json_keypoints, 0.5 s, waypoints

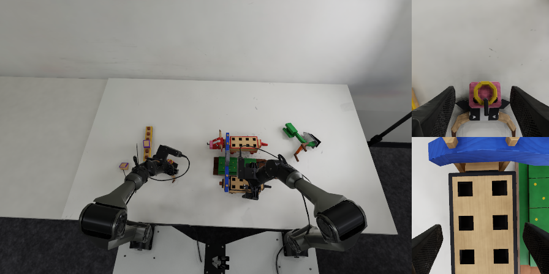R 206 -111 66, 0 34 -94, 100 -3 -1, 95. L 293 223 59, 48 -20 -85, -37 -93 1, 64. Camera -81 34 996, 48 3 -88, 4 -100 -1
{"right": {"points": [205.1, -152.6, 178.9, 148.2, -109.6, 66.6, 263.0, -113.2, 65.8]}, "left": {"points": [235.3, 247.4, 162.0, 277.3, 184.1, 60.0, 308.1, 262.1, 58.8]}}

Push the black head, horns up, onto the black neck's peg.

{"right": {"points": [205.1, -152.0, 178.9, 184.8, -110.2, 66.3, 227.0, -111.4, 66.1]}, "left": {"points": [235.0, 245.8, 161.7, 288.8, 212.0, 59.4, 296.1, 230.6, 59.0]}}
